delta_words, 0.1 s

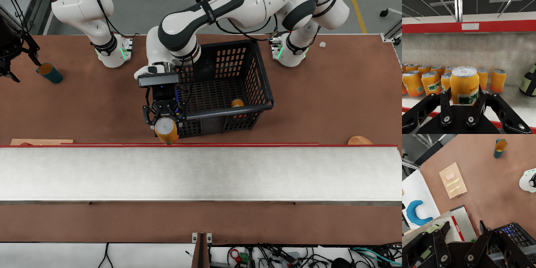R -556 535 391, -6 97 -24, 38 24 89, 81. L -115 608 208, 10 21 -97, -99 -1 -11, 67. Camera 1019, -1 95 32, 100 1 0

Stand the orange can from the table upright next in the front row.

R right 0 close 1 L left 11 down 23 near 51 tipnear 3 cw 2 tipright 1 close 40
